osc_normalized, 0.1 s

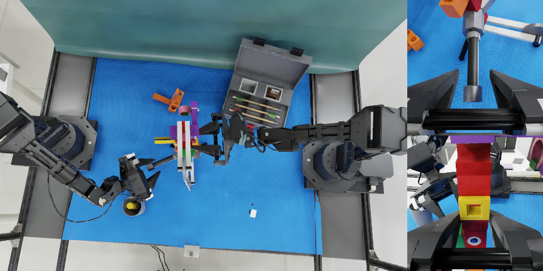R -1 16 228, -13 99 -8, 99 13 0, 30. L -70 137 111, 55 -59 -58, -83 -45 -33, 37. Camera -195 -21 1047, 25 1 -97, 8 -100 1

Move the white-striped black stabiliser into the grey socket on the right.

[0.000, 0.000, 0.000, 0.000, 0.000, 0.000, 1.00, 0.016, -0.013, -0.019, 0.000, 0.000, 0.000, -0.15]
